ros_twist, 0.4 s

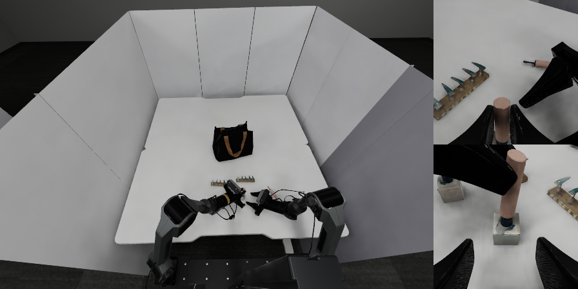R 300 -97 51, 47 72 -52, 84 -54 1, 51. L 326 -52 92, 51 -73 -46, -81 -59 4, 13. Camera -56 78 963, 63 0 -78, -1 -100 -2

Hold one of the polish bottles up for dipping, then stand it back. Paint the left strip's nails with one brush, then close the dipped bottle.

right_twist: {linear: {x: 0.000, y: 0.000, z: -0.001}, angular: {x: 0.00, y: 0.00, z: 0.00}}
right_gripper: {position: 0.052}
left_twist: {linear: {x: 0.000, y: 0.001, z: -0.013}, angular: {x: 0.00, y: 0.00, z: 0.00}}
left_gripper: {position: 0.000}
